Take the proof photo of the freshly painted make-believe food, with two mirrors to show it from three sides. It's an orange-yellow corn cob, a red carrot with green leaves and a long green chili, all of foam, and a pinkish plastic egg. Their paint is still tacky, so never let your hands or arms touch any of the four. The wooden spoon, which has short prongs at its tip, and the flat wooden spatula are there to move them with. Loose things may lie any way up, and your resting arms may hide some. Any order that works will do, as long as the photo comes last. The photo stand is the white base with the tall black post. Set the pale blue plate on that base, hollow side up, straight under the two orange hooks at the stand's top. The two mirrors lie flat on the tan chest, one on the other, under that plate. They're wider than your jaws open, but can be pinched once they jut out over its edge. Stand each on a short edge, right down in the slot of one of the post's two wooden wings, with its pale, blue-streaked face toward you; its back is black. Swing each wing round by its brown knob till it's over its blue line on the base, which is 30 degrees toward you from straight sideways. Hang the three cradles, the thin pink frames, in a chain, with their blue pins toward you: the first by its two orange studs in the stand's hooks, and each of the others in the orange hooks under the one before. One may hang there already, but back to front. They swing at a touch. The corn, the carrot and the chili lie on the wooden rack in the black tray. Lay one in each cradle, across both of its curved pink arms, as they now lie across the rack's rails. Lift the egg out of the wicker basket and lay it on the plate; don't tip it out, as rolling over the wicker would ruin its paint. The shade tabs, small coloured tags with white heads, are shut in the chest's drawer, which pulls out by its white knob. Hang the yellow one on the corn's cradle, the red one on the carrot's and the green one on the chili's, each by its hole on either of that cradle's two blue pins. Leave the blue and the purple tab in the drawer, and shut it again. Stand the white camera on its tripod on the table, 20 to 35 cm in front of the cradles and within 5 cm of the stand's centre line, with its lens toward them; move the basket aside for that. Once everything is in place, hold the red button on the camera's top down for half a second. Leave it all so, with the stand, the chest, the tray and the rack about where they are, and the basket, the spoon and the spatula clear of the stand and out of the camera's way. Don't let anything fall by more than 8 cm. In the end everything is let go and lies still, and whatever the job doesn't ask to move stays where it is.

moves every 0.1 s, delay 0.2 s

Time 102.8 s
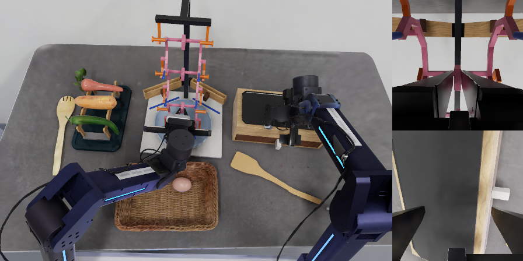C562 R575688361503592540492540409086 L495674364506522597400502506008

L503505519
L502507517
L501509514
L501513508
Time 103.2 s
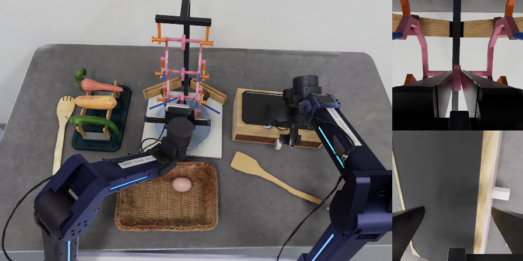C562 R575688361503592540492540409086 L495675370506522597400503506008

L501514505
L502510502
L501506501
L501503501
